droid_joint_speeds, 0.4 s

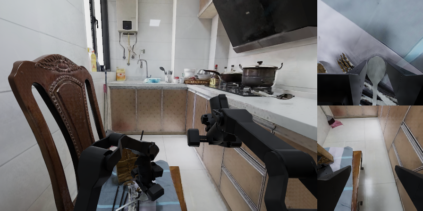R joints -1 71 75 -44 0 1, 357 -205 277, 76 0 -65, -2 -100 -2, 86. L joints -22 118 85 -50 1 32, 377 45 19, 10 -6 -99, -80 -59 -5, 32. Camera -217 -6 555, 98 0 -21, 0 -100 0

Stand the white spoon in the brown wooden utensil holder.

[0.00, 0.00, 0.00, 0.00, 0.00, 0.00, 0.00, 0.02, -0.13, 0.06, -0.11, 0.01, -0.02, 1.00]
